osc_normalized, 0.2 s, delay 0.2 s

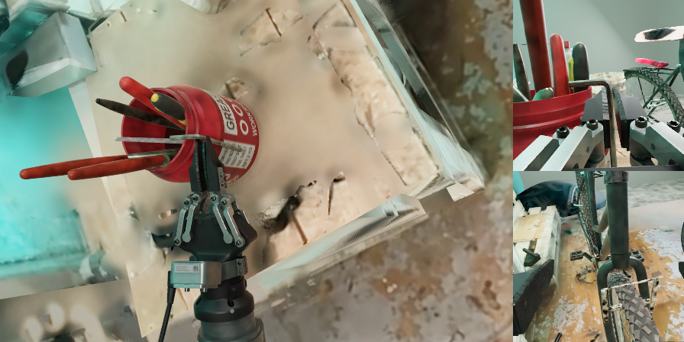R 423 -333 230, 92 26 -28, 26 -97 -3, 100. L 517 344 146, 97 2 24, 3 -100 -4, 6. Camera 457 -8 689, 5 47 -88, 1 -88 -47

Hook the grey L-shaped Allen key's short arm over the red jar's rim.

[0.000, 0.000, 0.000, 0.000, 0.000, 0.000, -1.00, 0.000, -0.005, 0.003, -0.003, -0.006, 0.001, 0.59]
